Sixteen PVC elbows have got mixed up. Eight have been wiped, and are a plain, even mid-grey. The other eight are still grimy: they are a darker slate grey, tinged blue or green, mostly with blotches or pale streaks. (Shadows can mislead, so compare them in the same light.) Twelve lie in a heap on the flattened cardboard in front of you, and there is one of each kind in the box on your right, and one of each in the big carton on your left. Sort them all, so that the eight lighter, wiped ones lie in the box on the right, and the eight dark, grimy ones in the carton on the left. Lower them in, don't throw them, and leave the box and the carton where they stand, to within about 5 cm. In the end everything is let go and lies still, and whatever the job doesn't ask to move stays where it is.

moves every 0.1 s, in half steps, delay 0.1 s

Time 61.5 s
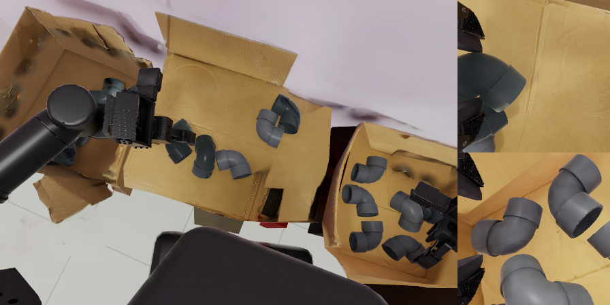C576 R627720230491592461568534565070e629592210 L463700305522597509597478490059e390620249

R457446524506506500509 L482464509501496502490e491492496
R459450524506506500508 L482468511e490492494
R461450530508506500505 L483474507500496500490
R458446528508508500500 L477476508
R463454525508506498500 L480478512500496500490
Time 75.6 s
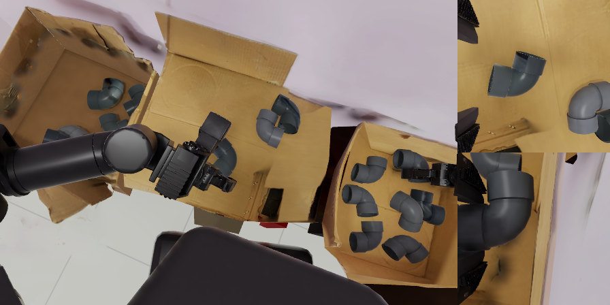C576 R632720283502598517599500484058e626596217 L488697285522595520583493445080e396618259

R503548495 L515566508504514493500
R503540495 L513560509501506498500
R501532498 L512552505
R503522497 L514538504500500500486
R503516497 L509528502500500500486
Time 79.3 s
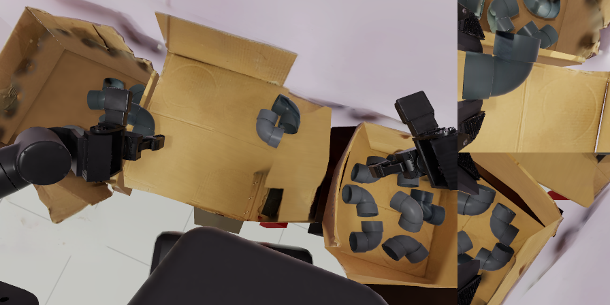C576 R597682287513597522593480530081e628589218 L441696310508589544598500482058e374600238

R445486517501482496500 L433500527505480503490
R446492515500482494500 L435500526506480500490
R446498515500482494500 L435502526506478500490
R446502515500482494500 L434506523505478503490
R448506514502482493500 L434506523505480503490
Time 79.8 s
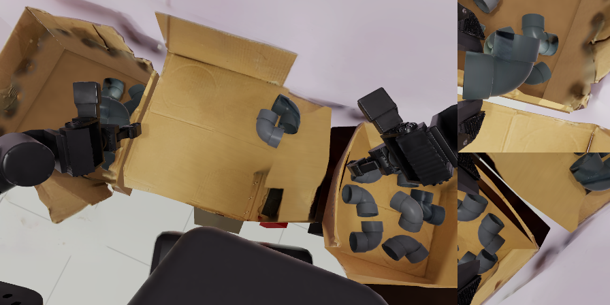C576 R582679291515596526585475546081e623593229 L422697317497587550600502503058e372596234

R448510514502482493500 L434506523507480502490
R447512513500482494500 L434506525507478502490
R447512513501482496500 L436508522505480503490
R450510514500484494500 L436508524505480503490
R450510514500484494500 L438510523504480501490
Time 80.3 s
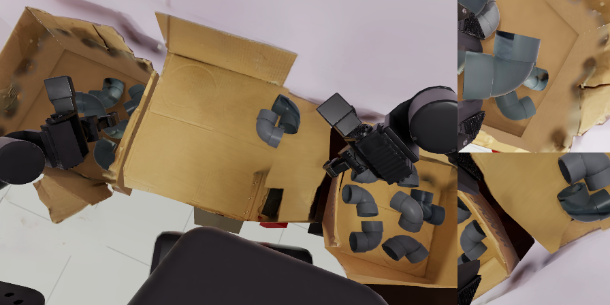C576 R569682295516594529575469558081e616598240 L405699324485583553598503521058e372596233

R448512514500484494500 L438512523506480500490
R450512514500484494500 L437512526506480500490
R447512513500484494500 L438514523504480501490
R450510514502484493500 L439512525505480503490
R449510512500484494500e460490542 L441514527507480502490
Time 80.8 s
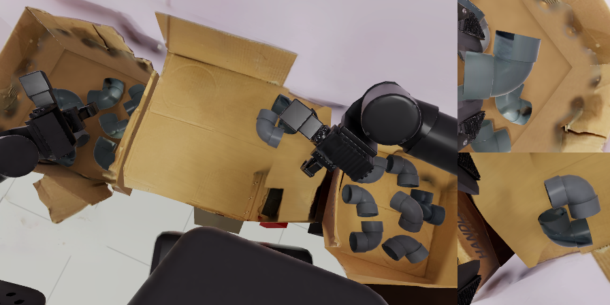C576 R555685298517593532564465568081e606601251 L388702330475581554592503539058e373599234

R449512512500484494500e458486543 L440516525506480500490e511532501
R452510515502484493500 L442522524504482501490e513536503
R449512512500484494500 L440526523504482501490
R449512512501486496500 L444528524506482500490
R450512514501486496500 L443528526506482500490
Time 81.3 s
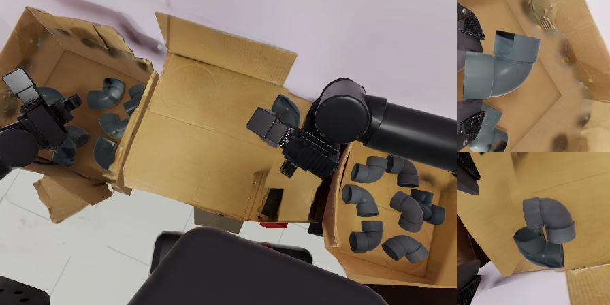C576 R542689301517592535552462576081e595601260 L372708336464578552584502554058e376606236

R455512510500488494500e451484532 L453528524506484500490
R460510507501490496500e456478529 L460522521504486501490
R472504510501490496500 L469520517504490501490
R485502506 L483508513504494501490
R485502506 L486506508502494499490
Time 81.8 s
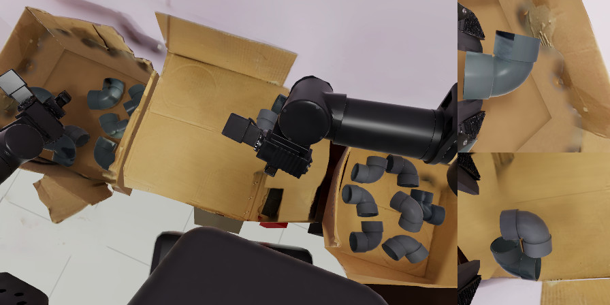C576 R532691303517592537543460581081e584599266 L361715340458575550577501564058e381614239

R485502506499496498500 L486508510
R483502505e480484512 L484508511502496499490
R487502504501496498500e484480511 L488506510502496501490
R491500507 L492504508502496501490
R490500503 L494504508
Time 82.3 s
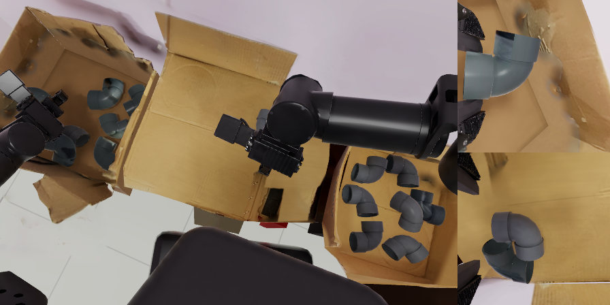C576 R529692303517591537540459582081e580597269 L358717341455574550575500567058e383617241

R491500505500498500500 L492504508502496499490
R489500505 L491504507
R491500505500496500500 L496504507
R492500502e491488507 L497500505
R496498501e493488506 L501498504
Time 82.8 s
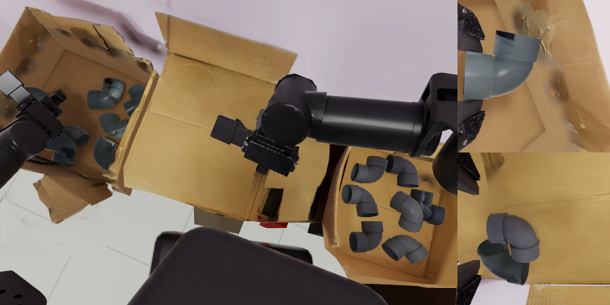C576 R527693304516591537538459583081e578597269 L355719342454574549573500568058e385619242

L501498504
L501498504
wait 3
R506526507504502499500 L496526501
R516552514506504498500 L488552503
R520568513 L491568498
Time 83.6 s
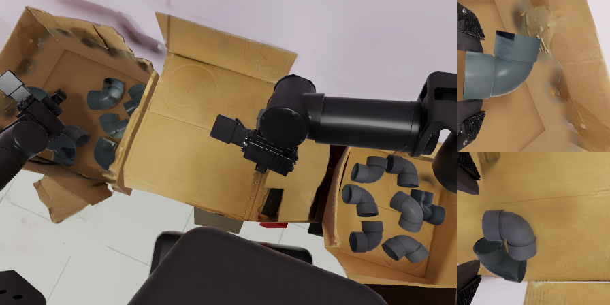C576 R527695306516590540538457582081e577597270 L355722343455574550573499568058e387621244

R518566520501504498500 L495566497
R514556519 L499556498
R512550513 L499546498
R511536511499502498485 L496532501
R508526508499502498485e496522493 L499526496
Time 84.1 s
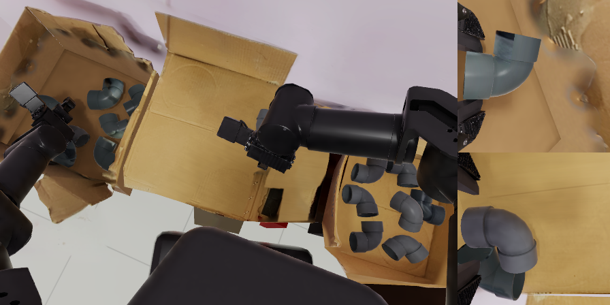C576 R530709311518590540539456581080e575604268 L354736344455574550573499568058e400629250

R505514503500500500460e500518494 L500516492498498501514
R501506498498500501460 L498508494498498501514
R502502501500500500460 L501506496498500501512
R502502499500502500460 L501504498498500501506
R501502498500500500460
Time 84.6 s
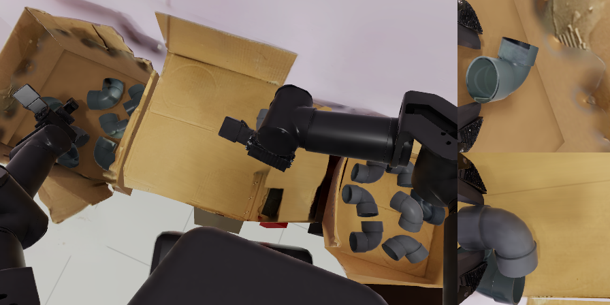C576 R531711312519590540539456581058e574606267 L354738343454574549573500569070e405631253

R502502499500500500460
hold
hold
R504478499 L513476486
R505454496 L527450476
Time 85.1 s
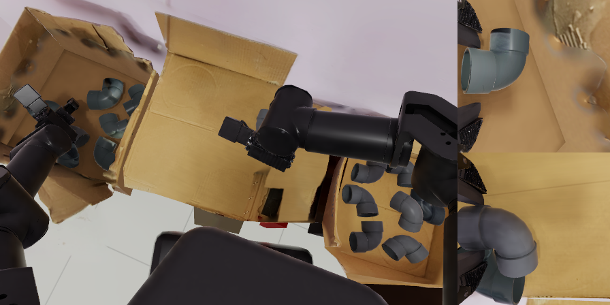C576 R531711311519590540539456581058e575606267 L355738343453574549573500569071e403630252

R515432500 L542430472501506498500
R526424495 L555422472501510498500
R540428487 L563420478499512496512
R542432486 L566420484499516496512e449448458
R545438483 L566422490499516496510e459452466
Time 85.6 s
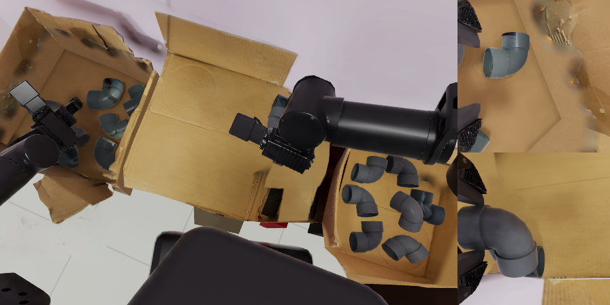C576 R539696307519590539540456581058e585599266 L367719337458575551577500564075e383618238

R543440484 L561430489499516496505
R541444484 L560442492499514496500
R541448484501498502490e544450479 L559454490499512498500
R541454484e544450478 L562466491499512498500
R544460486498500501490 L562470493499512498500
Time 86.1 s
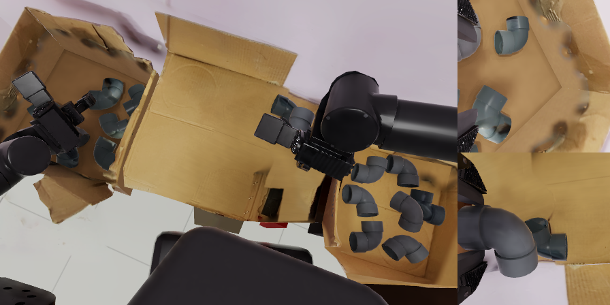C576 R551683301518590539540457581058e599589260 L384705334467577555584498554083e376608233

R545468483 L564472492499514498500
R546468487497500503490 L567474494499514496500
R546472487 L565478494499512496500
R547472489499500502490e539464462 L567480494501512498500
R548478487497498503490e538462458 L569482495501512498500
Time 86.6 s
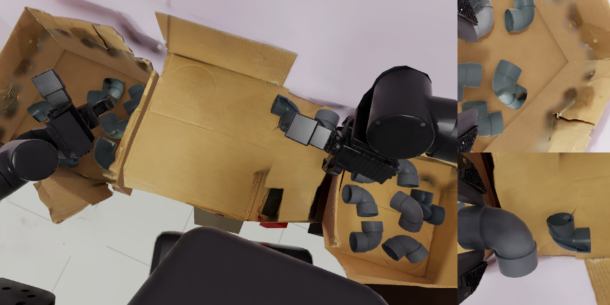C576 R563677296517592535541462583058e610583251 L401699332475578557590497544083e375606233

R555478489496498501490 L573486492499514496500
R555484483496500501490 L571488493499514496500
R552486486497500503490 L569488493499514498500e510522499
R550488486 L571490493499514496500e512528499
R553488487497500503490e529476446 L573492492499512496500
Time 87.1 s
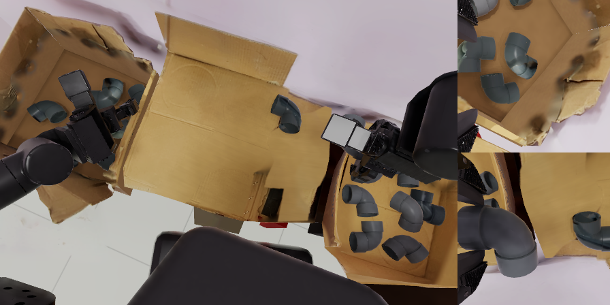C576 R577673292514594531542466584058e620578238 L419696329484579559594495532083e376609234

R554494485e526476445 L571492493499512496500
R556494486496500501490 L573492494501514496500
R553498481494500502490 L569492495501514498500
R552498486495500504490 L573494492499514496500
R551500484495500504490 L573494494499512496500
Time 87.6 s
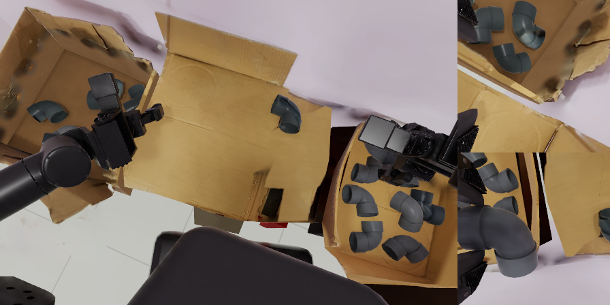C576 R592673289512596526542471586058e626575224 L437695327493580559597493521083e380615235

R553502483494500502490 L571494495499512496500
R551504484495500504490 L573496492499514496500
R554506485495502504490 L571496495499514498500
R554508485495502504490 L573496494499514496500
R554506487495502504490 L573496494501514496500
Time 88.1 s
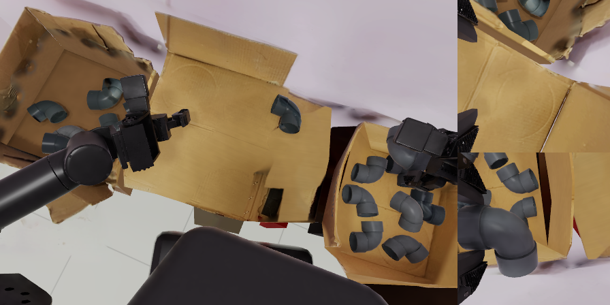C576 R606674285510597521543477587058e630578208 L455694324502581558599490509083e386622239

R554508487495502504490 L569498493499512498500e534534509
R556508491496502501490 L570500491499512498500e538536508
R557508488494502502490 L571498495499512496500
R557510488495500504490 L569500493499512496500
R559510488497502503490 L569498495499512496500
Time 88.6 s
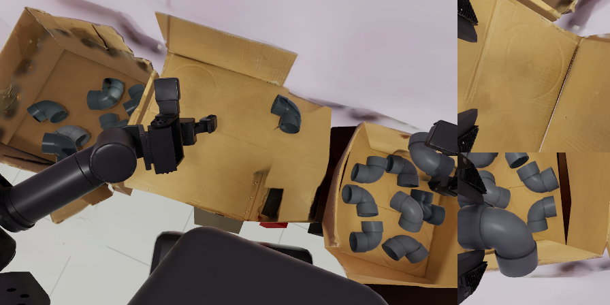C576 R620676281507599516544483588058e630583198 L474694322511582556599488498083e394629243

R559508490496502501490 L569500493499512498500
R558510492494502502490 L569498495499512498500
R558510492495502504490 L571498493499512496500
R559512490 L569498493499512496500e545524512
R559514490496502501490 L571500493499512498500e546524510
